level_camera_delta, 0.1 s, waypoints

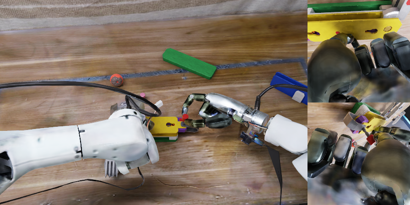R 86 786 500, -91 38 -18, 17 -4 -98, 13, tips -7 -148 241, -7 -168 241, 5 -144 145, 30 -140 147, 46 -147 132. L -22 822 517, 21 96 17, -61 -1 79, 0, tips -38 162 223, -40 169 226, -22 150 141, 1 149 140, 15 160 128. Camera 881, 0 82 57, 100 0 0

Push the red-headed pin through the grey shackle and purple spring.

R499501500500500500487l500500500 L500501499499500500500t500500500i500500500
